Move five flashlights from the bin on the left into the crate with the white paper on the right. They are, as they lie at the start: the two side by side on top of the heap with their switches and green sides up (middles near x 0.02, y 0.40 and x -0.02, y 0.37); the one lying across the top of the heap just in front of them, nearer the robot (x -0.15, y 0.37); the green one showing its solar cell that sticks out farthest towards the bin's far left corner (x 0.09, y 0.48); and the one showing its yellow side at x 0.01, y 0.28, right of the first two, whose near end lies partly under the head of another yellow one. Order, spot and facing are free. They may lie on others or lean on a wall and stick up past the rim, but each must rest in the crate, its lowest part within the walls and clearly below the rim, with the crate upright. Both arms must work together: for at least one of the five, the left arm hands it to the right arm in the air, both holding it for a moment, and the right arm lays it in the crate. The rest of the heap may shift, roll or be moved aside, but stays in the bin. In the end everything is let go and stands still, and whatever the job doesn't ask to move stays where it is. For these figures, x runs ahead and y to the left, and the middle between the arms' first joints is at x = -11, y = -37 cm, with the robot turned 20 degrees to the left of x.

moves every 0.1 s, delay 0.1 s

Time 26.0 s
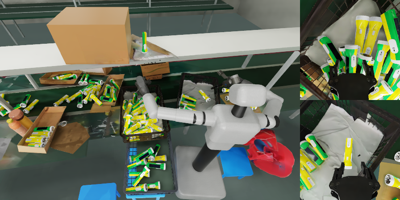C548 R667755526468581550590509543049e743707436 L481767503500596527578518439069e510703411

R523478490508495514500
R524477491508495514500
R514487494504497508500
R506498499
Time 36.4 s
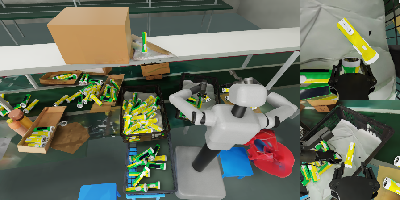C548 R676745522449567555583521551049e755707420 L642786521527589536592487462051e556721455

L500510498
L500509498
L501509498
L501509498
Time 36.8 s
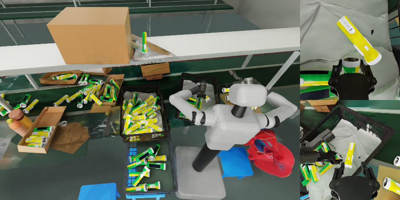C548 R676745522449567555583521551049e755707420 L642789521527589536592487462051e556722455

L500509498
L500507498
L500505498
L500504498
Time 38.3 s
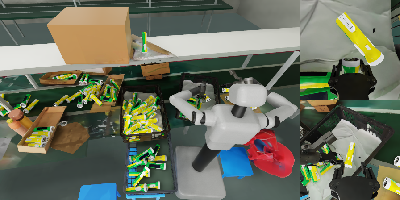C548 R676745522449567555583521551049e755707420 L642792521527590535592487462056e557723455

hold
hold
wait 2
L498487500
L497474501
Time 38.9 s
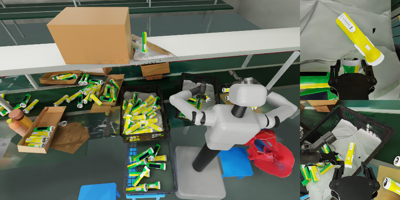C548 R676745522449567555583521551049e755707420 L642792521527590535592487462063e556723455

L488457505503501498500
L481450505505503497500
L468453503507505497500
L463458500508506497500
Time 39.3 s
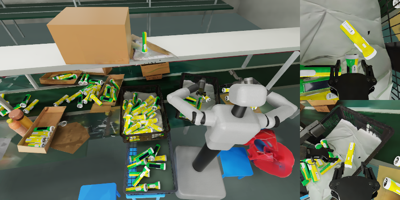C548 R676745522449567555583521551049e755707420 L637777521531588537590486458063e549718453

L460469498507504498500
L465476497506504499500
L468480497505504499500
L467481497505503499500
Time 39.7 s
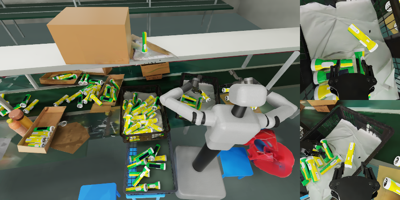C548 R676745522449567555583521551049e755707420 L623765520536583542586487451063e534713445

L465483496505502499500
L466485495505502500500
L465487494504502501500e476484474
L464488493503502500500e478483473
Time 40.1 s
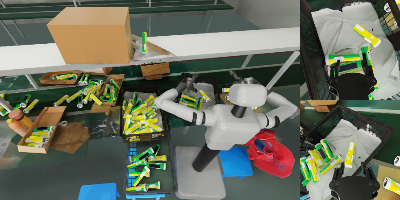C548 R676745522449567555583521551049e755707420 L610759518539580546584490446063e524709435

L463487495504501501500
L464489495503501501500
L465490493503501501500
L463490494503501502500
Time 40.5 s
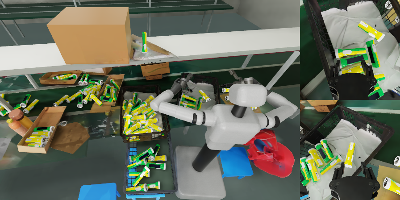C548 R676745522449567555583521551049e755707420 L596756516540578548582492443063e516704424

L464491493
L463492493501500502500
L463492494502500502500
L464493493502501502500
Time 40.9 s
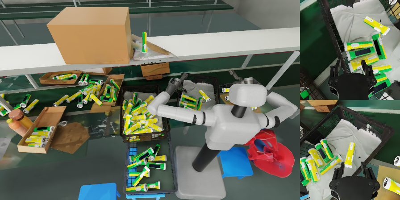C548 R676745522449567555583521551049e755707420 L582753513539578549581496442063e511701414

L463494492
L463496493500500502500
L462497493500500503500
L463497493
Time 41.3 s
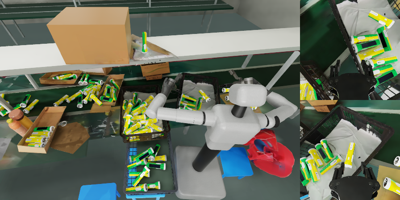C548 R676745522449567555583521551049e755707420 L568752510538579549580499440063e509698405

L463497493501500502500
L462498492500500503500
L462499491500500503500
L463499492500500502500
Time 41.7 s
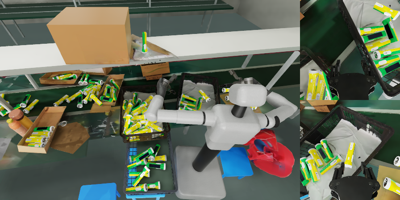C548 R676745522449567555583521551049e755707420 L554751506536580548578502438063e508696398

L463501492500500503500
L463503491499500503500
L464503490499501503500
L463504491499501503500
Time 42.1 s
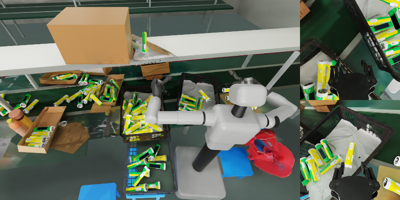C548 R676745522449567555583521551049e755707420 L539752503534582547577505436063e508695393

L463505491499501503500
L463505491499501503500
L464507490499501504500
L464509490499501504500
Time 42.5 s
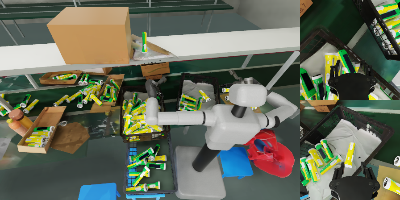C548 R676745522449567555583521551049e755707420 L525754499532584545574507434063e508694390

L465510490499501504500
L464511490498501505500
L464512490498501505500
L466511491499501504500
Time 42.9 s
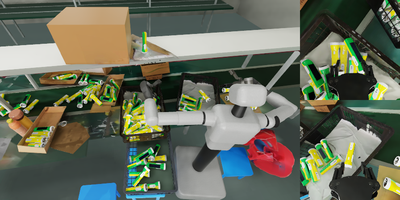C548 R676745522449567555583521551049e755707420 L511758496527586542572511431063e508694389

L468513491499502504500
L468514491498502505500
L470513491498501504500
L482507495
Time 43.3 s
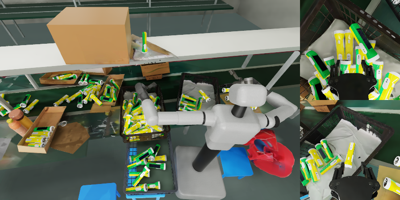C548 R676745522449567555583521551049e755707420 L498763492523589540569515429063e508694390

L485506495499501502500
L485507496499502503500
L485507496
L488505496499500502500
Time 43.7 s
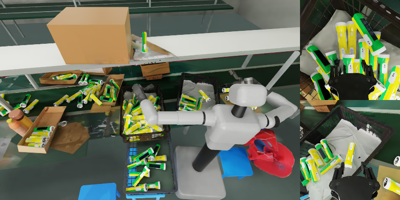C548 R676745522449567555583521551049e755707420 L491766490520590539567516427063e508694391

L490504497
L493503498
L494503498500501501500
L495503498
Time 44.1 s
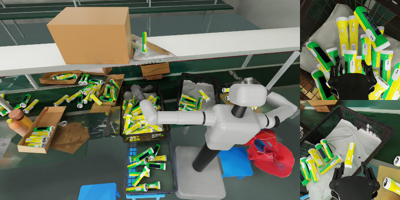C548 R676745522449567555583521551049e755707420 L488768489519591538566517427063e508694392

L495503499
L495502499
L495502499500500501500
L497501499
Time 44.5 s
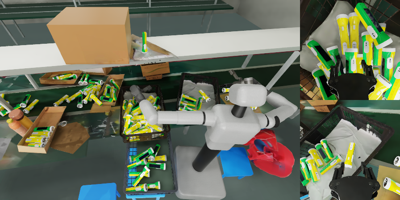C548 R676745522449567555583521551049e755707420 L486769489518591538565517426063e508695393

hold
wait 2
L506508507
L513516514
L513513511
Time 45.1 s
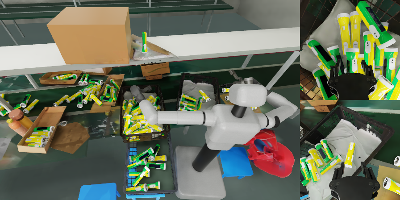C548 R676745522449567555583521551049e755707420 L486771490517591538566519427063e508695393

L508514507
L504517506
L506519506
L504514505
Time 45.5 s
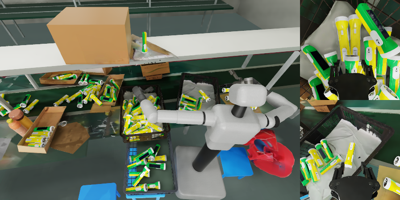C548 R676745522449567555583521551049e755707420 L489777494517591538565518426063e508696397

L501511502
L499510501
L499509500
L500507501
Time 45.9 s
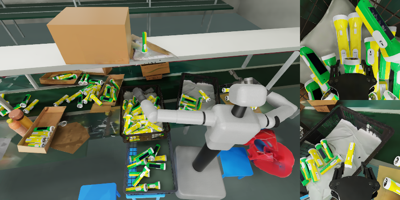C548 R676745522449567555583521551049e755707420 L490782495517591538565518426063e508698399

L499506500
L499506501
L499506500
L500505501
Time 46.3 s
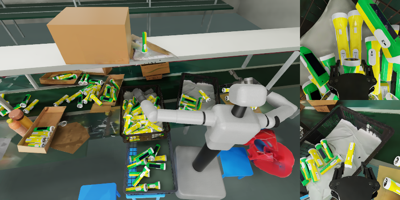C548 R676745522449567555583521551049e755707420 L489784495517591538565518426063e508698400

L500503500
hold
hold
hold
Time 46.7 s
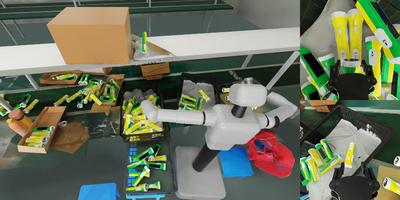C548 R676745522449567555583521551049e755707420 L489785495517591538565518426063e508699401

hold
L500500500499500500460
L500500500499500500460
L500499501500500500460
L500499501500500500460
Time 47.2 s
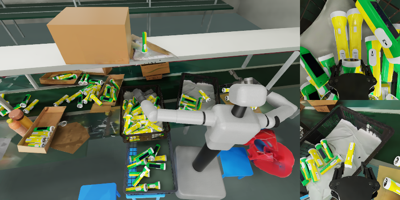C548 R676745522449567555583521551049e755707420 L489786495518591537565517426051e508699401

L500499501500500500460
L500499501500500500460
L504489503
L508479504
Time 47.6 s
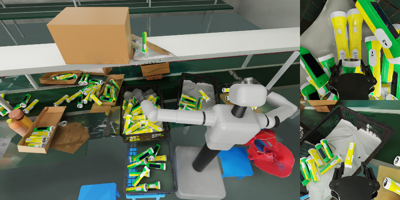C548 R676745522449567555583521551049e755707420 L490785495517591536565517426051e508698401

L512467507
L514461508
L516457510
L516457510
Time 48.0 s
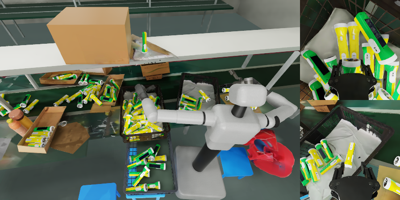C548 R676745522449567555583521551049e755707420 L495773497517592536565516426051e508697399

L509474506
L503490503
L498499499
hold
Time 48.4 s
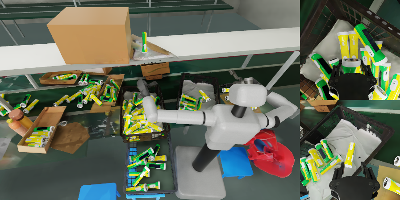C548 R676745522449567555583521551049e755707420 L498764499518591537565517426051e508696397

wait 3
L511494498501498498490
L523489496501497495490
L531487497502497494490
L533487500502497495490
L533488500502498495490
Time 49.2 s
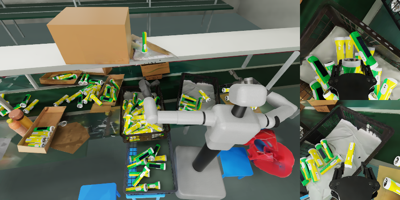C548 R676745522449567555583521551049e755707420 L507760498522589539570514430051e508695394

L534488501502499495490
L533488500501498495490
L533489500501499495490
L533490500501499496490
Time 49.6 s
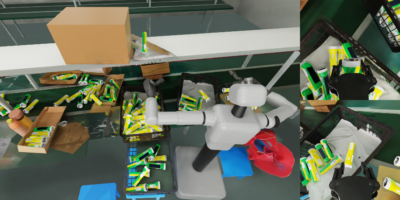C548 R676745522449567555583521551049e755707420 L521755498527587542573510432051e508694391

L535490500501498496490
L534491500501499496490
L534492500501499496490
L535493500501499495490
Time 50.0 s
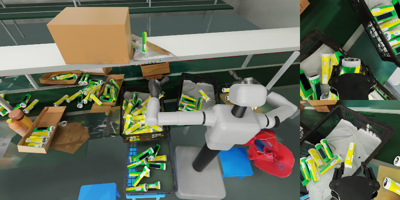C548 R676745522449567555583521551049e755707420 L534752498532584544575506435051e508694390

L535494499500499495490
L534495498499499496490
L537496499500500496490
L537496500500501496490
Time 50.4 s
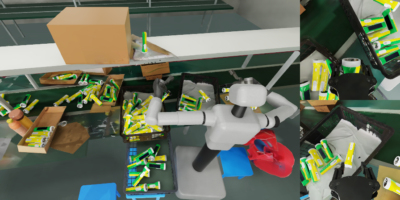C548 R676745522449567555583521551049e755707420 L548749498536582545577501437051e508694390

L536497499499500496490
L538497499499500496490
L537498498499501497490
L537499498499501497490
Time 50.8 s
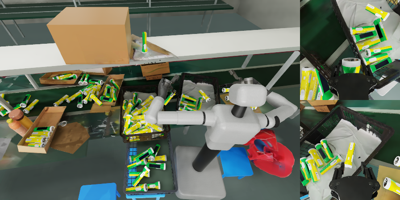C548 R676745522449567555583521551049e755707420 L562747498540580545578496438051e508695393

L538499498499501496490
L536500497498501496490
L536501497498501497490
L538501498498501497490
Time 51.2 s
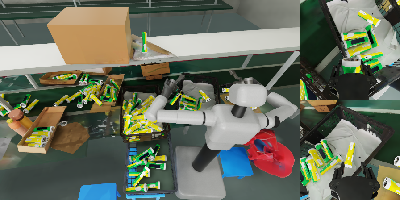C548 R676745522449567555583521551049e755707420 L576746498544578544578490438051e508696399

L537501498498502497490
L536502498498502498490
L538503497498501498490
L537504496498501498490
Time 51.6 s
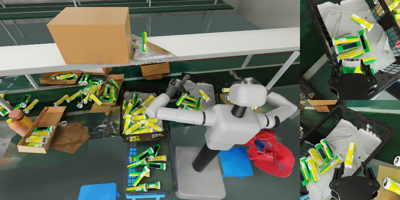C548 R676745522449567555583521551049e755707420 L590746497547577542578486438051e509698407

L537506497498501498490
L538509497498501498490
L537510495498501498490
L535512495498501498490
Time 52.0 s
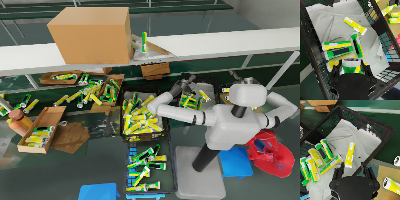C548 R676745522449567555583521551049e755707420 L604748497550577541577482439051e512700417

L536514495498500498490
L535514494
L535515493498500498490
L536516494498499498490
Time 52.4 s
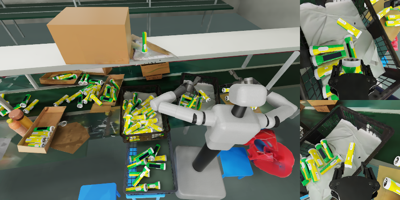C548 R676745522449567555583521551049e755707420 L617752497551576541578480441051e517703426

L534517493497499499490
L534518492497499499490
L533520493498498499490
L532520492497498499490
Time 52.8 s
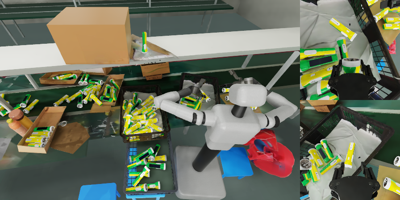C548 R676745522449567555583521551049e755707420 L630758495551576541579477444051e523708435

L530522492497498500490
L530524493497497500490
L529524492497497500490
L526527492497497501490
